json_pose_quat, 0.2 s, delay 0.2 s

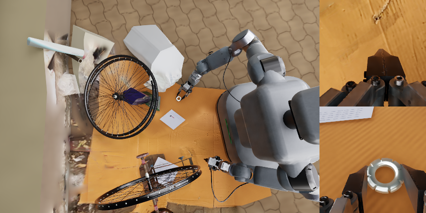R 284 -303 9, 65 51 -56, 62 -78 0, 36. L 207 155 95, 45 -26 -86, -50 -86 0, 0. Camera 484 -5 1532, -3 -17 -98, -98 19 0
{"right": {"position": [0.284, -0.303, 0.009], "rotation": [0.154, -0.835, -0.292, -0.441], "gripper": 0.036}, "left": {"position": [0.207, 0.155, 0.095], "rotation": [0.069, 0.930, -0.252, 0.260], "gripper": 0.000}}

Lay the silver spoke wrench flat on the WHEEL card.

{"right": {"position": [0.284, -0.303, 0.014], "rotation": [0.155, -0.836, -0.291, -0.438], "gripper": 0.027}}
